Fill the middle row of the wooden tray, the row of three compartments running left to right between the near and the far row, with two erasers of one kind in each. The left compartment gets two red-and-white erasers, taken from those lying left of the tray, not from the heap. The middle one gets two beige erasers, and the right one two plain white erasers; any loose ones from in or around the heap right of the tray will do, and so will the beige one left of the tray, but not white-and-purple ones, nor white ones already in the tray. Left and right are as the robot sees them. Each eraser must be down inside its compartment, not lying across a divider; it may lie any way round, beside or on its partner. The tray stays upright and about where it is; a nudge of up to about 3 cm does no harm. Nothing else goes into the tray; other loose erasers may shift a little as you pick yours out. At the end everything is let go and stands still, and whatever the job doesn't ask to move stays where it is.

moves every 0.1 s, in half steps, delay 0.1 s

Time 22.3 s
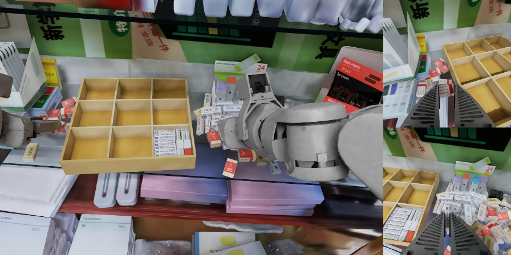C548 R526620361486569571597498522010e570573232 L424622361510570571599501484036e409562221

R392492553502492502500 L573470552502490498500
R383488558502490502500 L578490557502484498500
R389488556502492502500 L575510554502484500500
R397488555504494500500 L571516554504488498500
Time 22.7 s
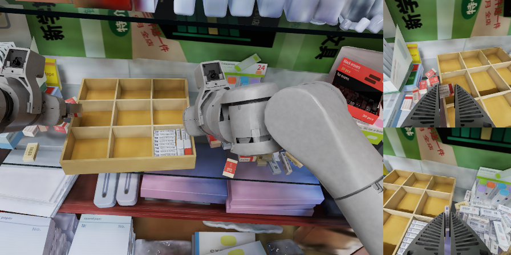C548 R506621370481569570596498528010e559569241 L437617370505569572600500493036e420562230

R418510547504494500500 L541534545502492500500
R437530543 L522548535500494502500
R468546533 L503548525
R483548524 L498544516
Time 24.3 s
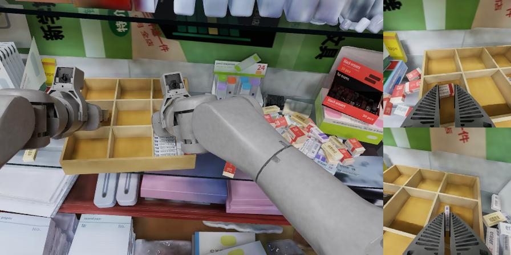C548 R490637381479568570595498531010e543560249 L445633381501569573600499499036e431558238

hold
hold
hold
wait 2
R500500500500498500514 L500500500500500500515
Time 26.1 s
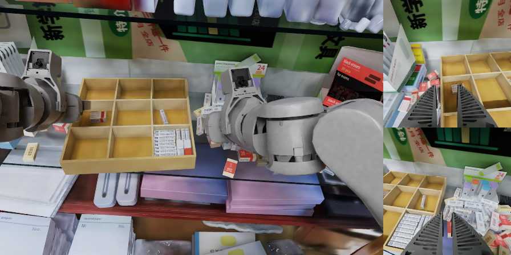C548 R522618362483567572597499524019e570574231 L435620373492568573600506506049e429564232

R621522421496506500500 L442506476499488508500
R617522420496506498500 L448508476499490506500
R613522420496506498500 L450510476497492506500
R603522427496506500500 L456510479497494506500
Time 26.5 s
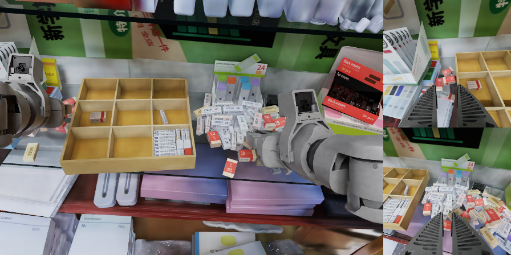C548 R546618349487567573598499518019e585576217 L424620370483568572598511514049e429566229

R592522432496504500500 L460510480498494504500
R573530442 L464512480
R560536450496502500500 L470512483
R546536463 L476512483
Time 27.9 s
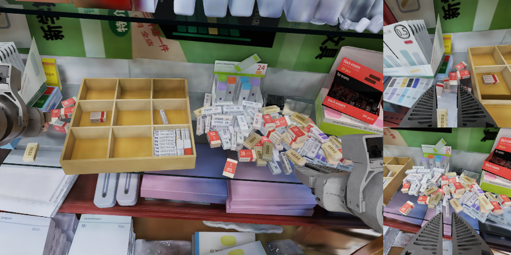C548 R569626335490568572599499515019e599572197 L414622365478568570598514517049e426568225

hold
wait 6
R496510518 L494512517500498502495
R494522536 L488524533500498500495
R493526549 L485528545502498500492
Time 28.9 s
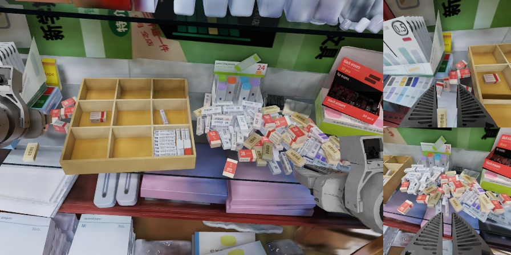C548 R569628336490569572599499515019e598572198 L414625366478569570598513517046e426567226

R494526554502498500500 L483528546502500500492
R494524540 L488526533502500502492
R497520526 L490520521502500502495
R496516514 L495516511
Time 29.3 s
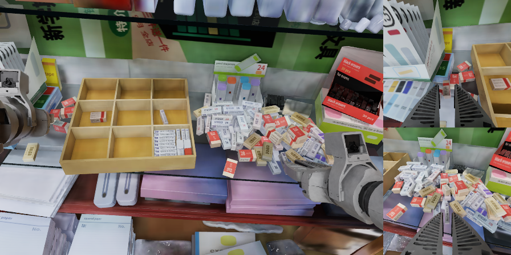C548 R568635343489569572599499515019e597573204 L412632372478568570598512518034e425563231

R495512508 L495510510
R495508508 L495504508
R495506506 L497504506
R495500506 L498504504
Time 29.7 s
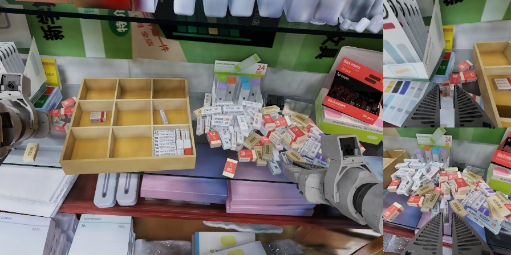C548 R568637344490569572599499515019e596573205 L411634374478568570598512518033e425562232

R494498503
R494498503
R494498501
R494498503
R496498502
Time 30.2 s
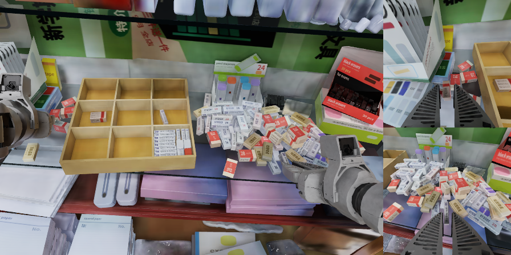C548 R568638345489569572599499515019e596573205 L411634374478568570598512519033e425562233

hold
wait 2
R500498500500500500495 L500500500500500502495
R500498500500500500495 L500500500500500502495
R500500500500500500492 L498500500500500502492
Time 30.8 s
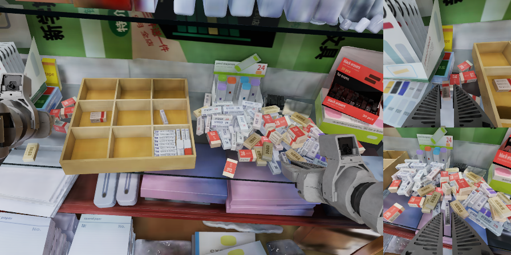C548 R568637345489568572599499516016e596573205 L411634374478568570598512518029e425562233

R502500500500500500494 L494500499500500502492
R502500500500500500495 L496498502500500502492
R502500500500500500495 L498498502500500502492
R502484496500500500495 L498480498500500500492
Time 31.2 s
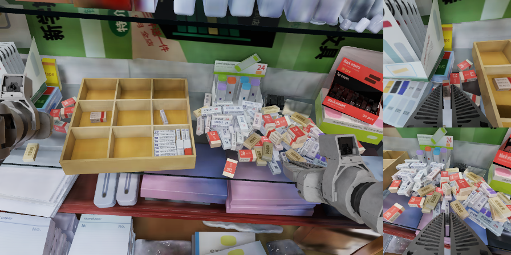C548 R568637345489568572599499516009e596573205 L411635374478568570597513518017e425562233

R503466494500500500495 L499462494500500500493
R500458486500500500506 L499452492500500500495
R500456482 L499452488500500500495
R500466484 L499458490500500500506
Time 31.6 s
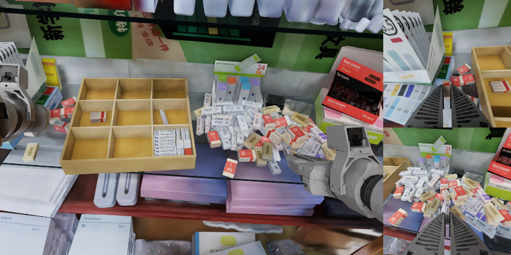C548 R568629344489567573599500515009e597573205 L411627373478568570597514518016e425562232

R500476486 L499468490
R499490490 L501484494
R501500494 L500496496
R501506494
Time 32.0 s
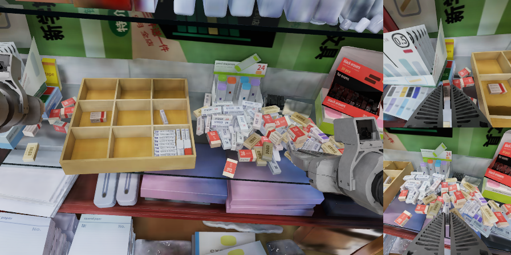C548 R568624343489567573599499515009e597572205 L411622372478568570597514518016e425563231

R501504494
R501504494
R500504496
R500504496
hold
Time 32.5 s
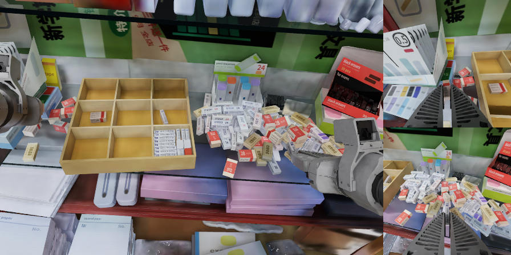C548 R568624343489568573599499515009e598572205 L411622372477568570597514518016e425563231

L504500500
hold
hold
hold
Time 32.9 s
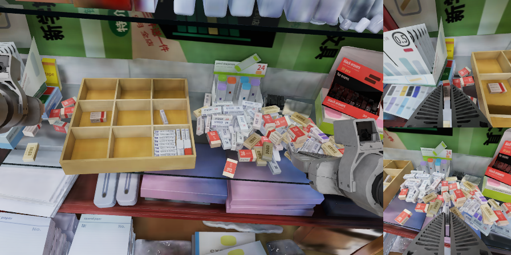C548 R568625342489568573599499515009e597572205 L411622372478568570597514518016e425563231

hold
R485488508 L508490503
R470476517 L516480504
R440464534 L531470507
R423458544502502502500 L543468511502504500500
R400466553502504502500 L561474513502510500500
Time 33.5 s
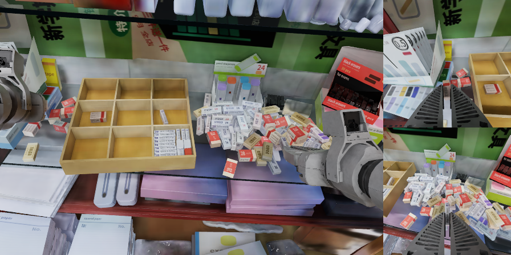C548 R561622345490569572599499515009e592574211 L415619372478568570597514518016e426563232

R383478562502506502500 L571482512500512500500
R374482565502506502500 L575490510500514500500
R376482567504508502500e398496569 L577492510502514500500
R374482565504508502500 L572496508500512500500
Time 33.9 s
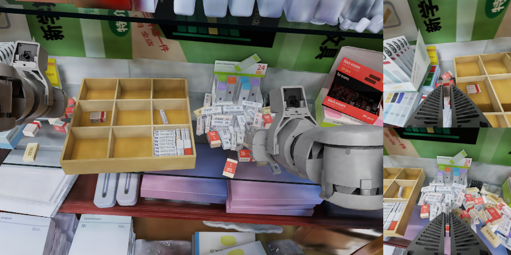C548 R540621355493569572599498511009e574576224 L428616373483568571599514510016e429562234

R378480569504508502500 L570500506500512498500
R378480565502508504500 L561508509500512500500
R383482562502508504500e382464547 L553516512500510500500
R391486557504506502500e389460538 L538524516500508500500
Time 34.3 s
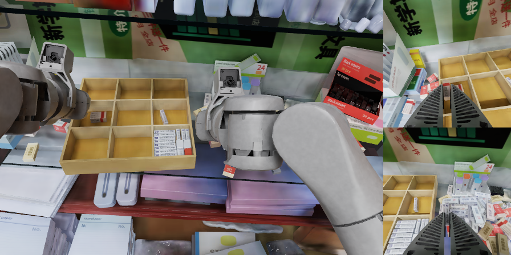C548 R518620366498569572600498505009e554573234 L440617375489568572599514502016e431562235

R386494548502504504500 L526528519
R415514543 L514528518
R441530540 L508526515
R470542531 L502520514
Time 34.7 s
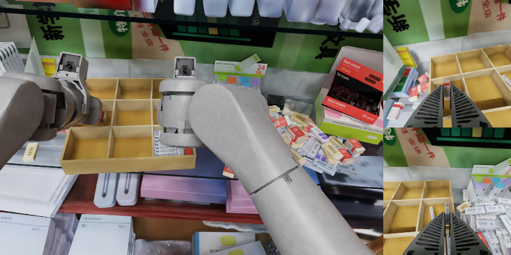C548 R501624374499569572600499502009e538565240 L445623377491569572599513499016e433561236

R485540525e473484507 L501516512
R494530517e477488504 L501510510
R489526509 L501508508
R493514511 L501506508
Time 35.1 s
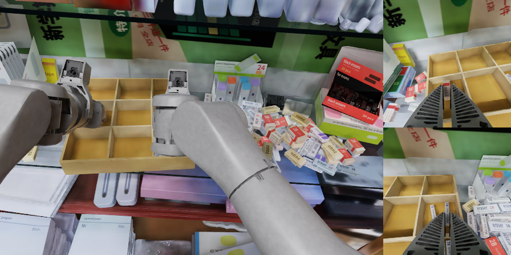C548 R499633378500569572600499501009e534563242 L445627378491569572599513499016e433560237

R495506511 L501504508
R493500509 L501500506
R493498507 L501500506
R493494507 L501498506
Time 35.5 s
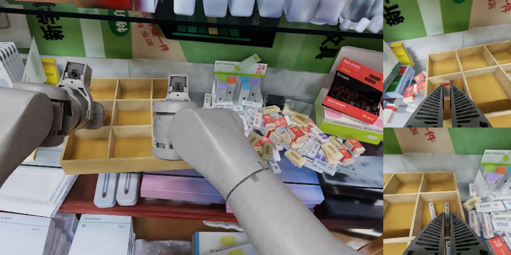C548 R499636378500569572600499501009e533562242 L445629379491569572599513499016e433560238

R493492507 L500496504
R493492507 L500496504
R493490507 L500496504
R493490505 L500496504
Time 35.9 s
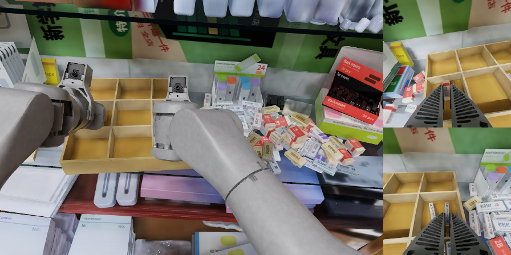C548 R499636379500569572600499501009e533562243 L445629379492568572599513499016e433559238

R496494504 L498498502
R498496504
hold
hold
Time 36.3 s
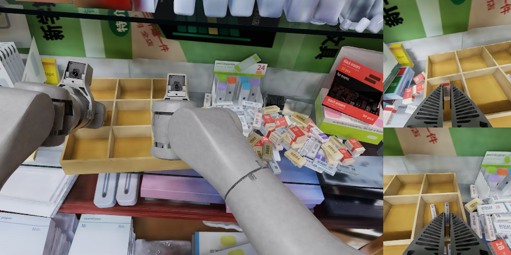C548 R498635379499569573600499502009e533561243 L445628380492568573599513499016e433559238

hold
hold
R500500500500502500514 L500500500500500500514
R500500500500502500511 L500500500500500500510
R501480492500502500507 L499488490500500500505
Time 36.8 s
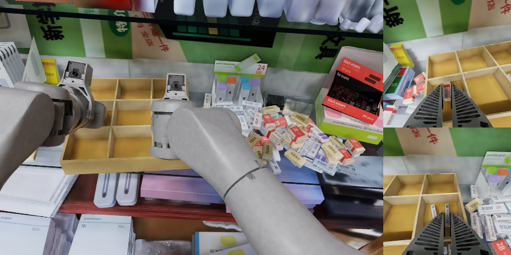C548 R498635379499568573600500501016e533562243 L445628380491568573599513499023e433560238

R504460486 L500476482
R516448466 L488470462500498498500
R531440451498504500500 L473468449
R571462439498508500500 L453482432499494494500
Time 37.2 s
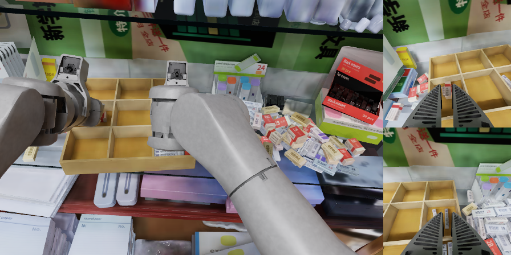C548 R500624376500567574600500500019e535565240 L444622376491567574599513500026e432563234

R598490430498512500500 L440494423499490490500
R621512427496514498500e516548425 L437506417497490488500
R619518426496514498500e506540424 L439512417497492488500
R605522423496512500500 L438512421499492488500
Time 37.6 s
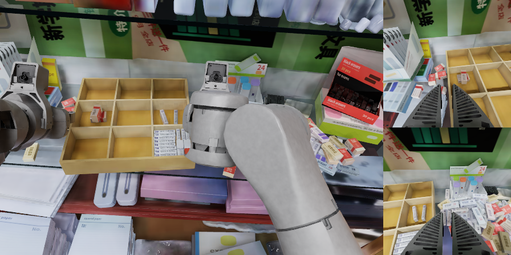C548 R520618366508567574600499491019e540573229 L430619362490567573599508507026e427570222

R609518425496512500500 L442510425499492490500
R608516433496512498500 L453516432499494490500
R597516440496512498500e506518446 L462520442499496492500
R580520448498508500500e501514452 L473526451499498494500
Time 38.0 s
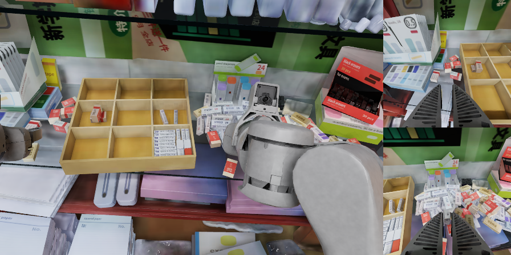C548 R541619354514567573598498482019e544579218 L417620349489568573599503513026e423575209

R558526452498504502500 L480528460
R545528461 L489524471
R537526470 L492520479
R518518482 L503510488
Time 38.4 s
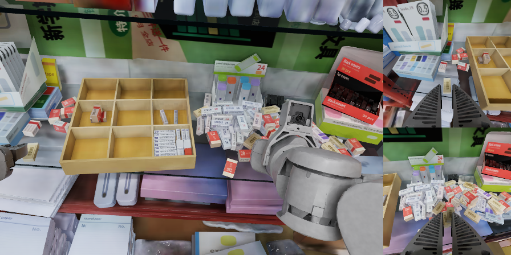C548 R553622347517567572598498479019e546581211 L411625342489568572599502514026e421577202

R507510491 L507504495
R500506496 L510498501
R500506496 L510498501
R500506496 L510498501
R500506496 L510498501
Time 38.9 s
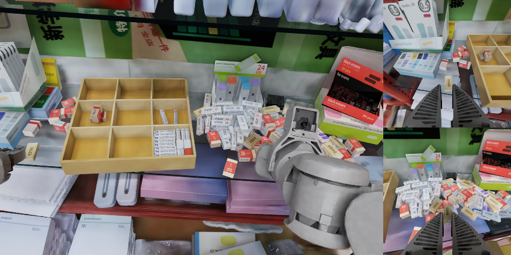C548 R554623345517568572598498479019e547582209 L411626341489568572599502514026e420577201

R502504498 L506498501
L504500500
hold
hold
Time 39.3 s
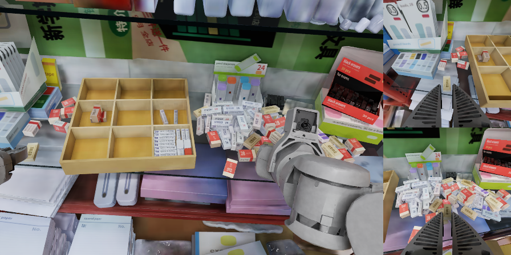C548 R554624345517568571598498479019e548582209 L412626341490568572599501513026e420577201

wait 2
R504512517500500502522 L498510518500500500512
R508522535500500504522 L496522536500500500512
R513524546502498502513 L495528548500500500507
R513526548502498502500 L491530549
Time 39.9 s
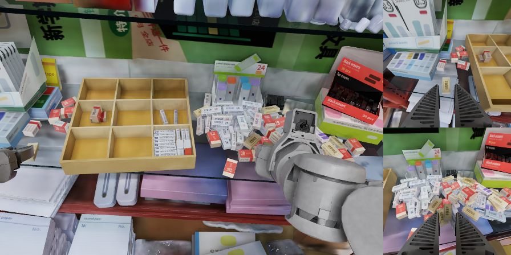C548 R555628349515569571598500480039e549581211 L412629345491568572599500513036e420576203

R510526533 L490530535
R506522523 L490528521
R500516514 L489522509
R501512510 L489516505
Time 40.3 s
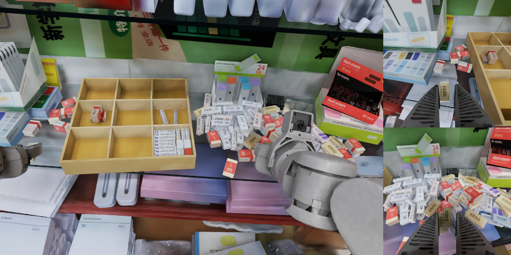C548 R557634354514569571598501480040e552581214 L412635351492568573599498513036e420575208

R499504508 L489510505
R499502506 L490508503
R499498506 L490504503
R500496504 L490502501
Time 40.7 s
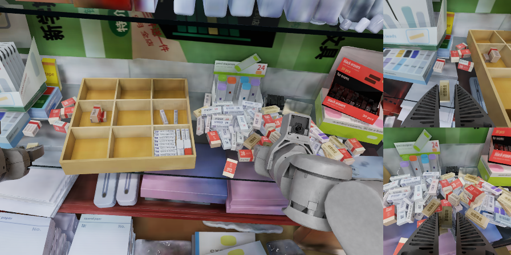C548 R557636354514569571598501480040e552581214 L412638351491568573599498513036e420575208

R500494504 L490500501
R498494504 L492498501
R498494504 L492498501
R498494504 L490498501
R500494504 L494500501
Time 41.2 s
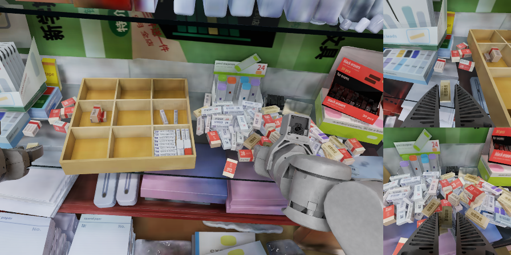C548 R557636354514569571598501480040e552581214 L411638351491568572599499513036e420575208

R500496504
hold
hold
hold
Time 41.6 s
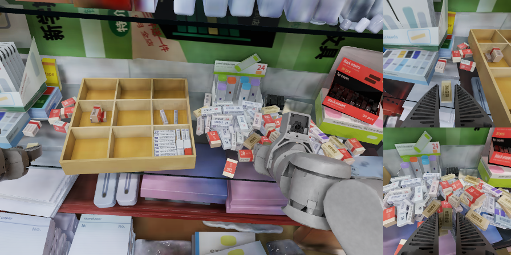C548 R557635355514569572598501480040e552581215 L411638352490568572599500513036e420574208

hold
R500500500500500500495 L500500500500502500495
R500500498500500500495 L500498500500502500495
R500500498500500500492 L498498500500500500492
R500500500500500500492 L500498500500500500492
R500502500500500500492 L500498500500500500492
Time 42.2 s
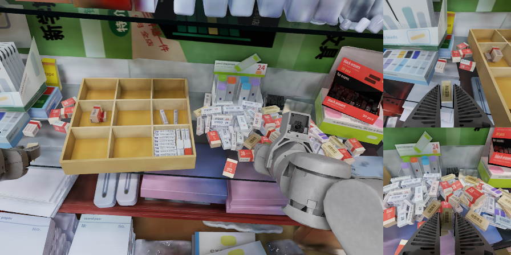C548 R557635355514568572598501480030e552581215 L411638352491568572599500513027e419574208

R500502498500500500492 L500500500500500500492
R500484496500500500492 L500482496500500500492
R501468492500500500492 L501466492500500500492
R501456488500500500492 L501454490500500500495
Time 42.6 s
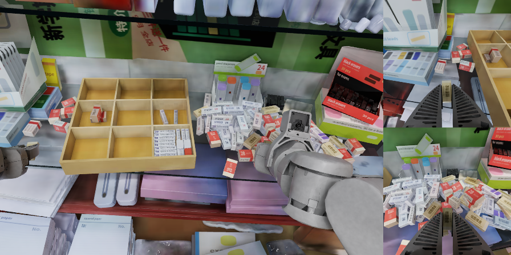C548 R557633355514568572598501480021e552581215 L411635351490568572599501513022e419574208

R501450488500500502492 L503452488500500498506
R501458490500500502492 L505460489
R499466494500500500495 L509468491
R498480498500500500506 L511486493
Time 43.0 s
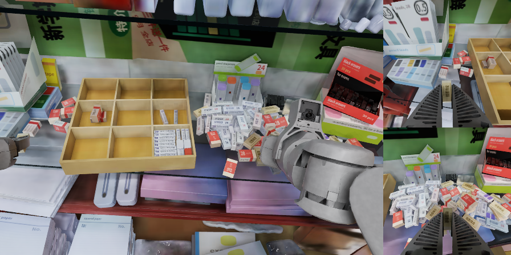C548 R557625353514568572598501480019e551581215 L410626350489568573599501513022e419574208

R500492500 L510496497
L510502499
L510502499
L510502499
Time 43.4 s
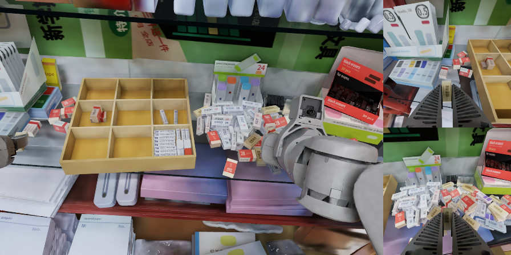C548 R557623352514568572598501480019e550580216 L410625349490568573599501513022e419574208

L506502499
L504502498
hold
hold
